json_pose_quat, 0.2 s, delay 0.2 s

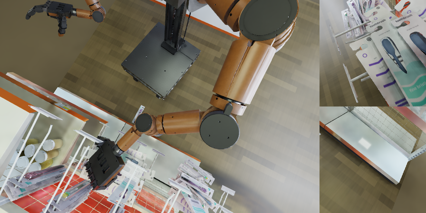R 483 -551 721, 70 13 -71, -14 99 5, 150, tips -94 -46 167, -185 -207 114, -161 -231 111, -37 -90 44, -19 -109 35. L 841 341 859, -5 21 -98, 91 42 4, 74, tips -95 69 153, -120 146 154, -96 166 152, -37 90 43, -18 109 35. Base. Head 24 29. Camera 589 441 1605, -14 -11 -98, -62 79 0
{"right": {"position": [0.483, -0.551, 0.721], "rotation": [0.380, -0.055, 0.922, 0.050], "gripper": 0.150, "thumb": [-0.094, -0.046, 0.167], "index": [-0.185, -0.207, 0.114], "middle": [-0.161, -0.231, 0.111], "ring": [-0.037, -0.090, 0.044], "little": [-0.019, -0.109, 0.035]}, "left": {"position": [0.841, 0.341, 0.859], "rotation": [0.080, -0.533, -0.839, -0.076], "gripper": 0.074, "thumb": [-0.095, 0.069, 0.153], "index": [-0.120, 0.146, 0.154], "middle": [-0.096, 0.166, 0.152], "ring": [-0.037, 0.090, 0.043], "little": [-0.018, 0.109, 0.035]}, "base": [0.000, 0.000, 0.000], "head": [0.422, 0.499]}

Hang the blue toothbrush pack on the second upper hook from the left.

{"right": {"rotation": [0.380, -0.054, 0.922, 0.051], "index": [-0.184, -0.207, 0.115], "ring": [-0.037, -0.091, 0.043], "little": [-0.019, -0.109, 0.034]}, "left": {"position": [0.841, 0.343, 0.851], "rotation": [0.080, -0.532, -0.840, -0.073], "gripper": 0.073, "thumb": [-0.095, 0.069, 0.154], "index": [-0.119, 0.145, 0.154], "middle": [-0.095, 0.165, 0.153]}}
